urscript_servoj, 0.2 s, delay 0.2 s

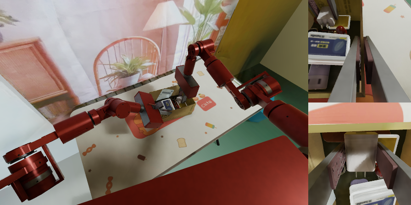R joints 160 -80 -120 -39 33 104 99, 572 -320 56, -1 1 -100, -100 -3 1, 35. L joints -134 -115 165 -43 -64 33 39, 482 -205 93, 7 -79 -61, -100 -5 -6, 4. Torso joints 512. Base. Head -17 52. Camera 111 -17 692, 59 -18 -79, -29 -96 0
servoj([2.7943, -1.3900, -2.0857, -0.6865, 0.5703, 1.8191, 1.7202]) # right
rq_move(159) # right
servoj([-2.3326, -1.9999, 2.8799, -0.7555, -1.1155, 0.5718, 0.6833]) # left
rq_move(245) # left
set_torso([0.512])
set_base([0.000, 0.000, 0.0000])
set_head([-0.3003, 0.8990])

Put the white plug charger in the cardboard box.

servoj([2.8113, -1.3995, -2.0929, -0.6994, 0.5627, 1.8492, 1.7319]) # right
rq_move(132) # right
servoj([-2.3350, -1.9961, 2.8790, -0.7541, -1.1125, 0.5678, 0.6790]) # left
rq_move(255) # left
set_base([0.000, 0.000, -0.0006])
set_head([-0.2984, 0.8984])
